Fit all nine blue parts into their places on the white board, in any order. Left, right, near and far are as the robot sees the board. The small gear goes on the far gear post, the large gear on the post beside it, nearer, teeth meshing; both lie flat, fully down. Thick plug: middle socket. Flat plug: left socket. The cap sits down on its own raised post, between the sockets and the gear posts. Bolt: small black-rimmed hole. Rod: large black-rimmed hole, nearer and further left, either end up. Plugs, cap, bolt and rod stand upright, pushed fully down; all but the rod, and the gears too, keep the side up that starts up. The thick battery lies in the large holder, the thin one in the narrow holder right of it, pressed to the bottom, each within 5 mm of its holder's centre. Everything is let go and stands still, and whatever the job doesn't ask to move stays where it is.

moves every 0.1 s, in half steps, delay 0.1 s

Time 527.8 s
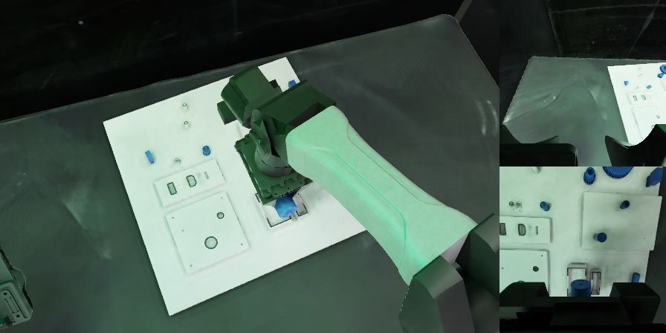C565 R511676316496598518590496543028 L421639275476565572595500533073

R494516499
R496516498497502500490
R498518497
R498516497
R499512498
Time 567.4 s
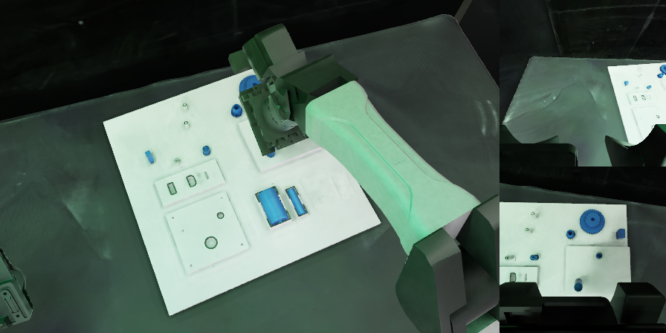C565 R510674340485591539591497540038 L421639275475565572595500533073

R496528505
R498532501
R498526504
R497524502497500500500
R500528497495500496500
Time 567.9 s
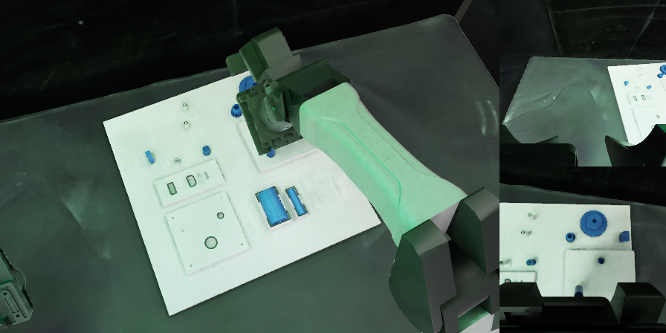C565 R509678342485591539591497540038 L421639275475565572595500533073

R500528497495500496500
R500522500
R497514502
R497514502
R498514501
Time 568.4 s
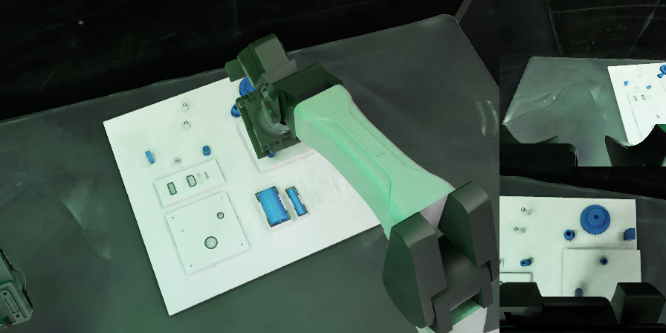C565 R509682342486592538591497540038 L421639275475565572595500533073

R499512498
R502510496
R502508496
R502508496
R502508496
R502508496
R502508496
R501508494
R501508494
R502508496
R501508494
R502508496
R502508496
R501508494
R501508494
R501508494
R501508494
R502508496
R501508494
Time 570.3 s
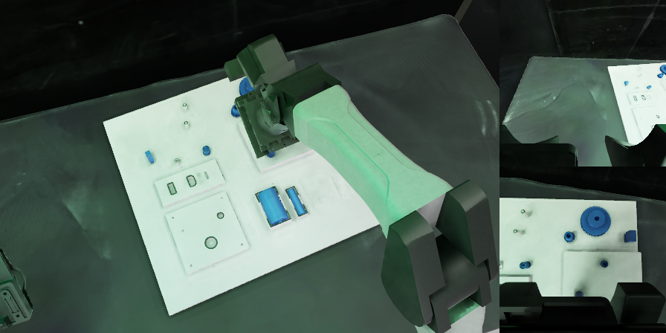C565 R509683343486591538591497540038 L421639275475565572594500533073

R501508494
R502508493
R502508493
R502508493
R502508493
R502508493
R502502496
R500496500498500501500
R498494501500500500462
R498494501500500500462
R498494501500500500478
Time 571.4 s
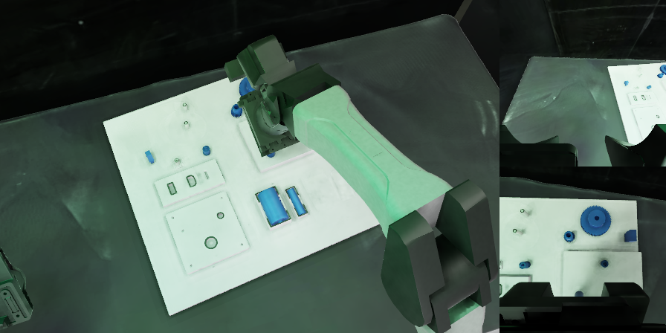C565 R508683343486591538591498541018 L421639275475565572594500533073

R501494502500500500488
R501494502500500500488
R501494502500500500488
R501494502
R501494502
R502494503
R502494503
R501486502503500500490
R503476500506500501490
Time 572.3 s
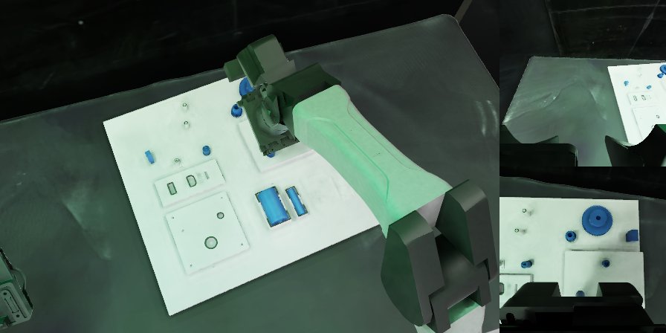C565 R508683342485592537591498541013 L421639275475565572594500533073

R502460503510500503490
R502442503512500503490
R501422504515500506490
R501404504519500509490
R491382492522500509490
R483368480523500511490
R470386460518502507490
R448414444515502506490
R439440428508502504490
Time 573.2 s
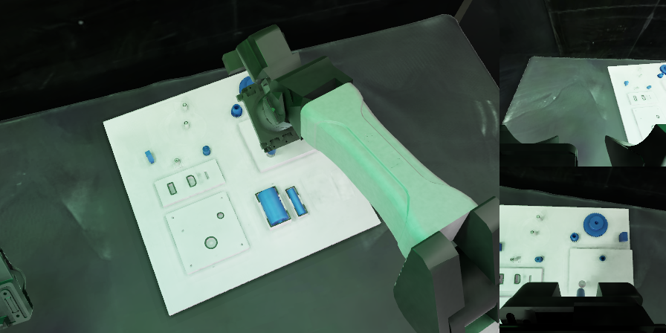C565 R506671338484590541591497542013 L421639275475565572594500533073

R456458441505504504490
R468466439504506502490
R470468435503508500490
R465466426501508502490
R466462441504506505490
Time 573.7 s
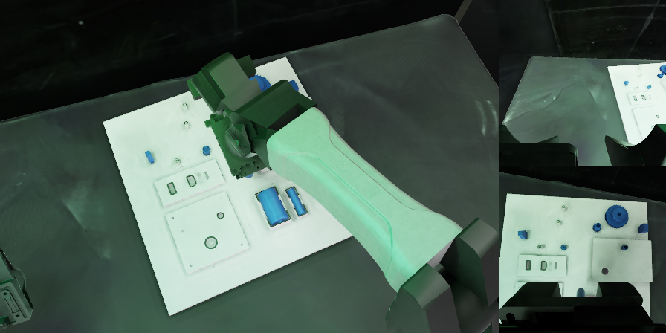C565 R496671325487591539590495543012 L421639275475565572594500533073

R464460437504506505490
R466462433504506505490
R461462427502508503490
R468462444505506506490
R467468449505506506490
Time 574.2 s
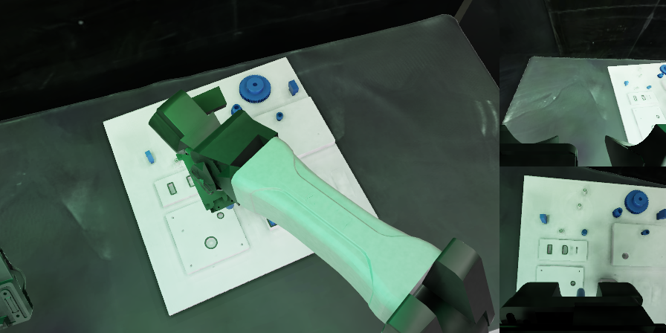C565 R489671313490593536590493544012 L421639275475565572594500533073

R469472455505506506490
R479474465505508506490
R482484469504506505490
R485494474501506502490
R494494482
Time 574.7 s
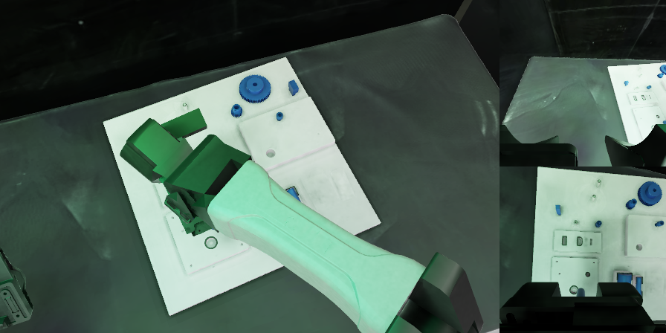C565 R484671305490593535590493543012 L421639275475565572594500533073

R495504486
R496512491500504500490
R496518491
R494522489498502497490
R496524488
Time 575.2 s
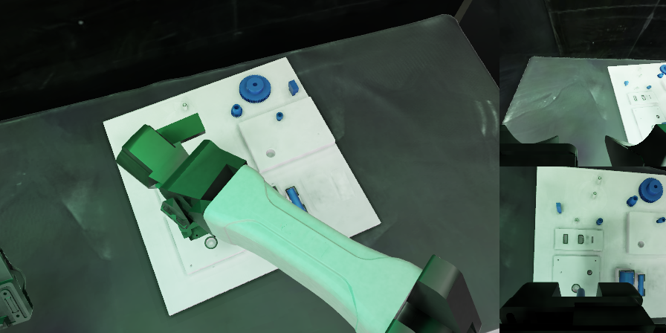C565 R483672304491593535591493542012 L421639275475565572594500533073

R497526490
R498524491
R497524492499502496490
R498520491
R497516492
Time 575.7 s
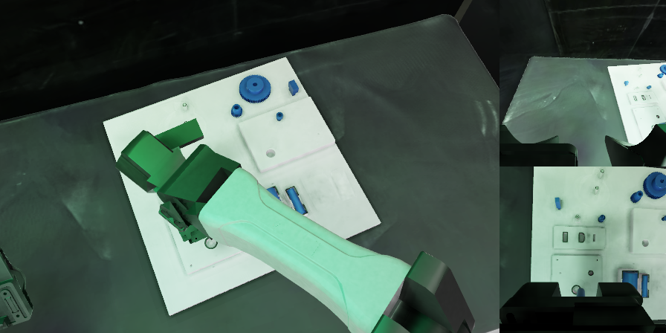C565 R483675304493594534591492542012 L421639275475565572594500533073

R497508492
R497502492
R497502492
R497502492
R497502492
R497502492
R498502494
R499502496
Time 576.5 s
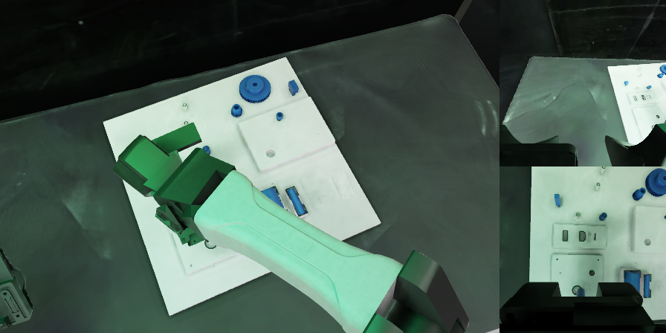C565 R483676303494594534591491541012 L421639275475565572594500533073

R503502498
R503502498
hold
hold
hold
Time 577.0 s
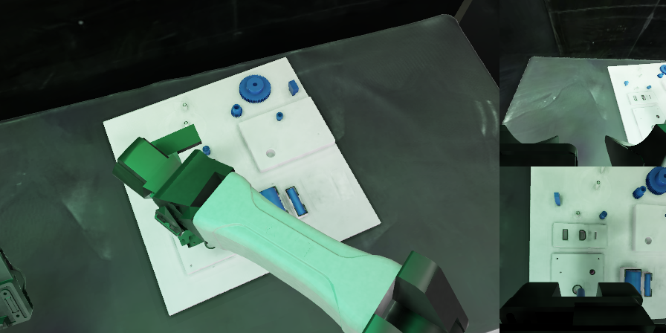C565 R483677303495594534591490541012 L421639275475565572594500533073

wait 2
R496502498497500502490
R495506496
R492510493494500502490
R493516490491500502490
R493520490490500500490
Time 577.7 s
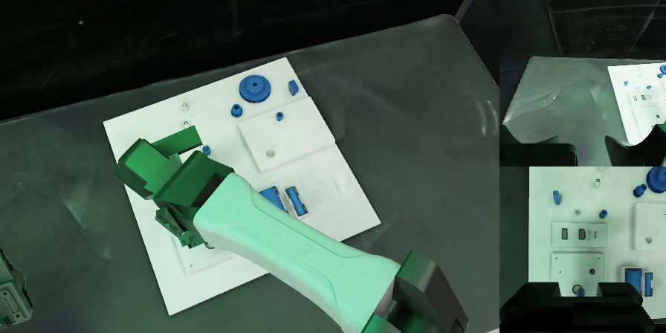C565 R483677303495594533591491541012 L421639275475565572594500533073

R496524491489500498490
R497526492490500497490
R496522495492498499490
R496520495493498498490
R496522495493498498490
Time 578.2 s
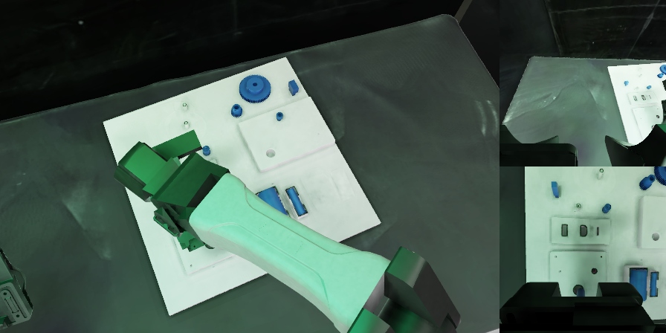C565 R483680302496595530591491541012 L421639275475565572594500533073

R496524495493500498490
R496526495493500498490
R498530494492500496490
R500500500500500500490
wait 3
R502508499
R502514499498500497490
R503514498
R502520499
R503526498494500495490
R503526498494500495490
R501528494494500495490
R500530493492500496490
R498530494492500496490
R495528494492500499490
R494528495492500499490
R492530496493500500490
R492528499493500500490
R492530499
R492532499
R493536500494500499490
R493536500
R496538498496500498490
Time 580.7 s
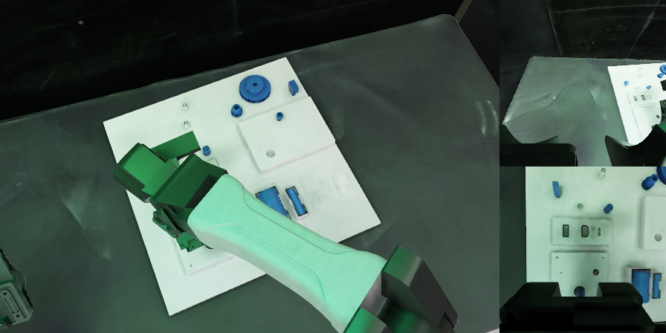C565 R482682302495595530591491541012 L421639275475565572594500533073

R504528495500500500490
R504516492504500505490
R500500500500500500490
R500500500500500500490
hold
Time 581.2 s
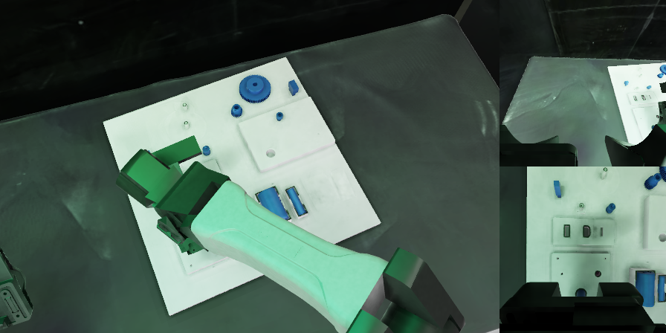C565 R482683302494594532591492541012 L421639275475565572594500533073

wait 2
R498494501501500502490
R498488501504500505490
R498488501
R502490499506500508490
R504490495508500511490
R505490494510500513490
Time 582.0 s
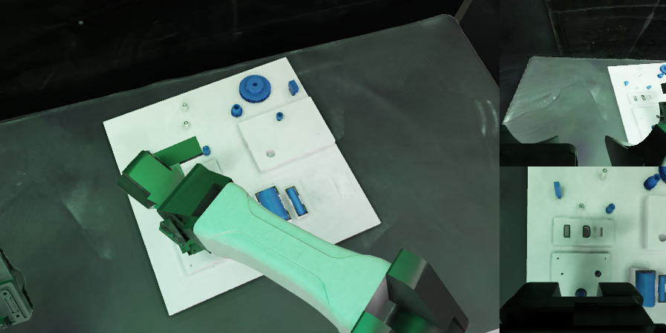C565 R482683301491593535591494541012 L421639275475565572594500533073

R507492492508498511490
R508496491506498508490
R509500488
R509506488499498498490
R510512487495498496490
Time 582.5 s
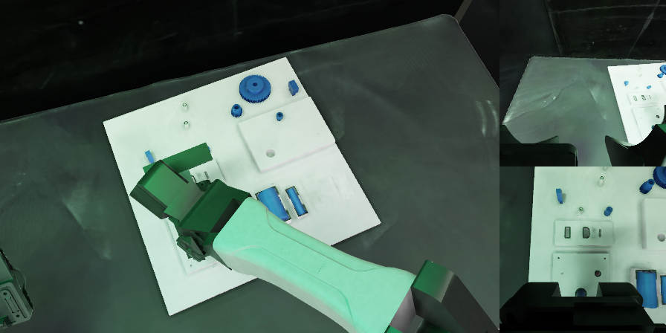C565 R482683301486591539591497540012 L421639275475565572594500533073

R510514487494498495490
R512520486492498493490
R512524483491498492490
R512528483491498492490
R514534482488498491490
R516538481487498490490
R516540481487498490490
R516546481486498488490
R516552481488498487490
R516550481488498487490
R517558480485498486490
R500500500500500500490
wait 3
R502502499499500498516
R502502499499500498516
R502502499500500500515
hold
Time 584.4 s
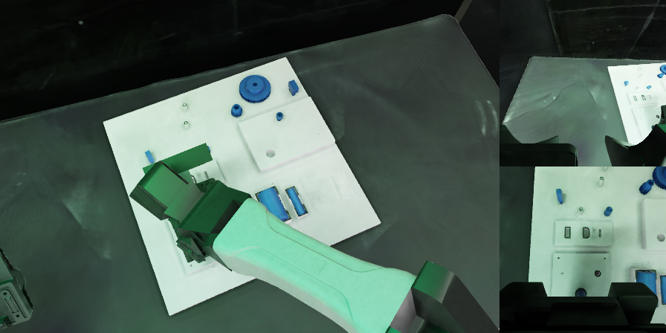C565 R482683301486591539591497540029 L421639275475565572594500533073

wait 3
R498482501502500503500
R497464502506500508500
R495436504508500511507
R494408505512500516507
R504392522514500519500
